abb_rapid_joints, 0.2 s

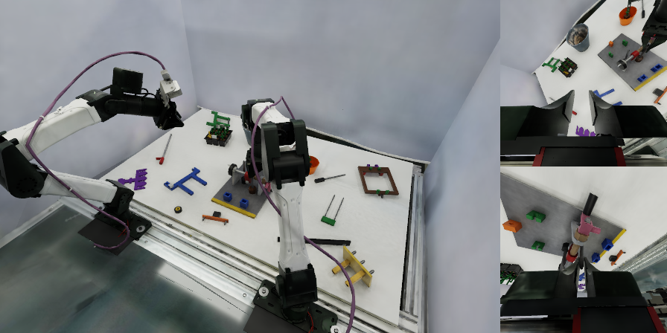R joints 39 124 113 -80 5 106, 319 -22 99, 3 -8 -100, -92 -38 1, 8. L joints -7 48 54 -31 17 31, 284 240 265, 83 -39 -41, -54 -76 -36, 32. Camera -290 -340 692, 68 37 -63, 47 -88 -1
T_ROB_R: MoveAbsJ [38.6,124.4,113.1,-80.2,4.5,106.4], vmax, fine, tool0;
T_ROB_R: g_MoveTo 7.9;
T_ROB_L: MoveAbsJ [-7.0,48.4,53.9,-30.7,16.9,31.3], vmax, fine, tool0;
T_ROB_L: g_MoveTo 32.4;

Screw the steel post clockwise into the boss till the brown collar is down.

T_ROB_R: MoveAbsJ [39.0,123.7,112.3,-81.2,5.6,115.1], vmax, fine, tool0;
T_ROB_R: g_MoveTo 0.0;
T_ROB_L: g_MoveTo 33.0;
